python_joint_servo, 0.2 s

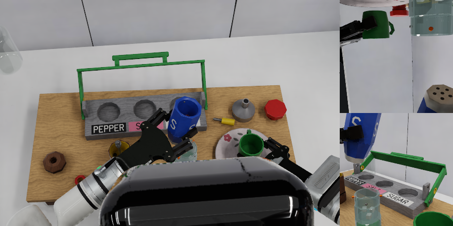R joints -19 106 -108 -75 -48 -41 54, 334 -167 156, 74 59 -33, 64 -77 6, 50. L joints -14 -111 137 51 -5 62 -199, 344 -13 279, 52 -83 19, 85 53 -1, 48. Camera -26 35 971, 50 -4 -87, -7 -100 0
right.servo_j([-0.332, 1.842, -1.885, -1.304, -0.834, -0.708, 0.942])
right.gripper.move(0.050)
left.servo_j([-0.252, -1.939, 2.389, 0.886, -0.079, 1.089, -3.479])
left.gripper.move(0.048)

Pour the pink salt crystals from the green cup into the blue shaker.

right.servo_j([-0.281, 1.921, -1.844, -1.118, -0.790, -0.789, 0.872])
right.gripper.move(0.009)
left.gripper.move(0.004)
